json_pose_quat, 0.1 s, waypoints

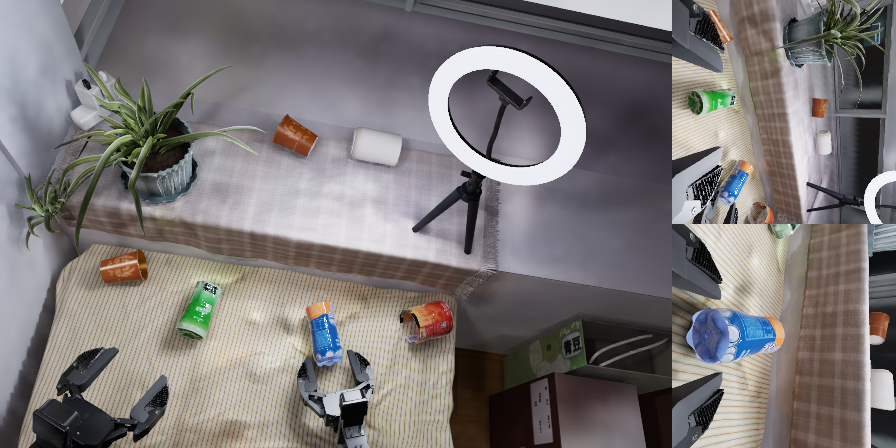R 445 -95 33, 90 28 -34, 30 -95 1, 82. L 330 228 267, 87 -32 -38, -35 -94 0, 82. Camera 167 24 1144, 47 -8 -88, 11 -98 15
{"right": {"position": [0.445, -0.095, 0.033], "rotation": [0.086, -0.809, -0.128, -0.568], "gripper": 0.082}, "left": {"position": [0.330, 0.228, 0.267], "rotation": [0.100, 0.817, -0.146, 0.548], "gripper": 0.082}}

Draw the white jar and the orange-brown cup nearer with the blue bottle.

{"right": {"position": [0.449, -0.093, 0.031], "rotation": [0.084, -0.811, -0.125, -0.565]}, "left": {"position": [0.329, 0.229, 0.268], "rotation": [0.102, 0.816, -0.147, 0.550]}}
